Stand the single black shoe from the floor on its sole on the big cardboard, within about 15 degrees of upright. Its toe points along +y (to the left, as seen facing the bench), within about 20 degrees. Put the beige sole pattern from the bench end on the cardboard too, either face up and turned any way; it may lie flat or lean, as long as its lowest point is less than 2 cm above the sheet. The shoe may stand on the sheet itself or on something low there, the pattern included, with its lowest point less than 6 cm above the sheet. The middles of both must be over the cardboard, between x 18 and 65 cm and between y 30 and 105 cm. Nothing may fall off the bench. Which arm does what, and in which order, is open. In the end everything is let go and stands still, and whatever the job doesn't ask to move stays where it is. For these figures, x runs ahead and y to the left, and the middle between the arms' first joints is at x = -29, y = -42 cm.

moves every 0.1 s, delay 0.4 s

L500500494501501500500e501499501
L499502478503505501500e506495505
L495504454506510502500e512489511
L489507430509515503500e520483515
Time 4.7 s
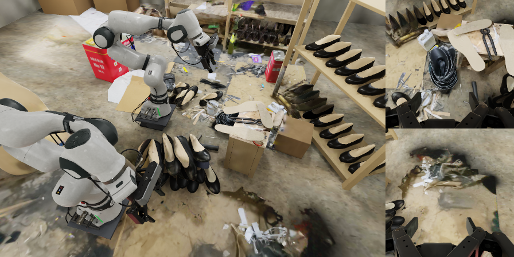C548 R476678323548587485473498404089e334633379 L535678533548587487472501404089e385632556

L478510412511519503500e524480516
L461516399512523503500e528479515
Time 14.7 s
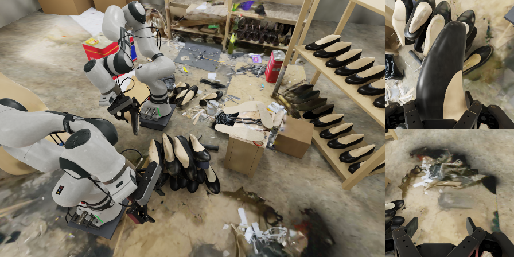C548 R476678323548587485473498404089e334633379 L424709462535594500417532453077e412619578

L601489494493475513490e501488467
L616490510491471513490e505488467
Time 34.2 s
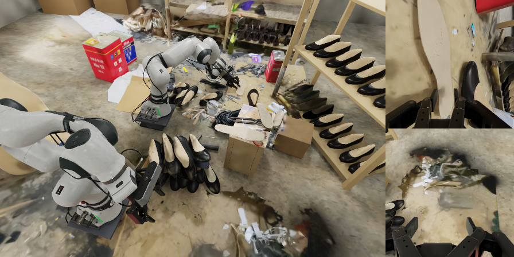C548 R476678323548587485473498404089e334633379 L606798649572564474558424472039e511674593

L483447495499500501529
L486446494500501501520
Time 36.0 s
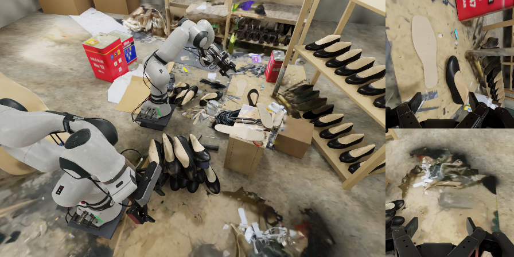C548 R476678323548587485473498404089e334633379 L593767649572564473558424472089e503646588

hold
hold
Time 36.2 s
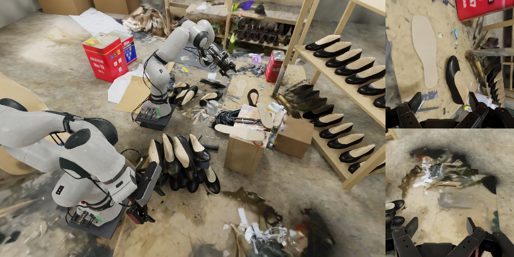C548 R476678323548587485473498404089e334633379 L593767649572564473558424472089e503646588

hold
hold
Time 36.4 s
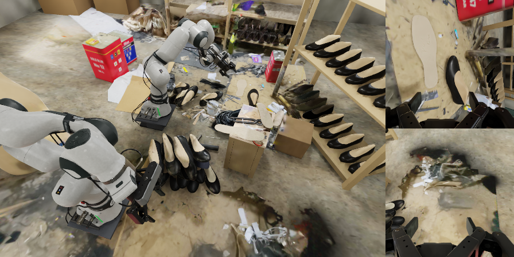C548 R476678323548587485473498404089e334633379 L593767649572564473558424472089e503646588

done
